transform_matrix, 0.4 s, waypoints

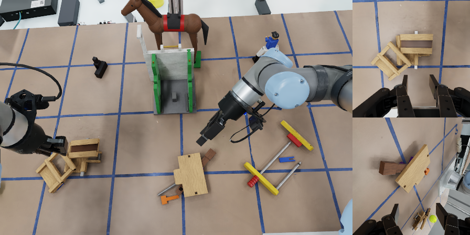R 401 -68 116, -46 65 -61, -64 23 73, 65. L 350 344 193, 0 0 -100, 1 -100 0, 39. Camera 175 -20 791, 40 4 -91, -2 -100 -5
right matrix: -0.614 -0.638 -0.464 0.401 -0.728 0.230 0.646 -0.068 -0.305 0.734 -0.606 0.116; gripper: 0.065
left matrix: 1.000 0.006 0.001 0.350 0.006 -1.000 -0.002 0.344 0.001 0.002 -1.000 0.193; gripper: 0.039

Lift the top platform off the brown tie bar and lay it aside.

right matrix: -0.742 -0.535 -0.405 0.353 -0.658 0.699 0.280 -0.050 0.133 0.474 -0.870 0.079; gripper: 0.066
